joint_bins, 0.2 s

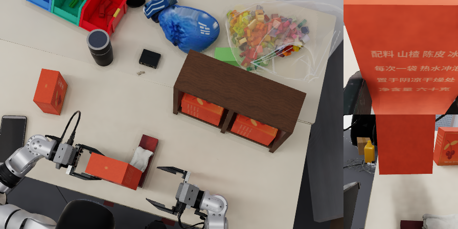R joints -8 -53 -4 -19 53 8 71, 205 -85 171, 3 100 -2, 100 -3 8, 81. L joints -20 68 -4 -26 -63 14 -63, 200 60 195, -1 -99 -12, -100 2 -8, 49. Camera 42 -174 1392, 28 8 -96, 30 -95 0

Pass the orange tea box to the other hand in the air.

129 131 127 128 131 126 129 255 127 125 124 127 132 128 131 20
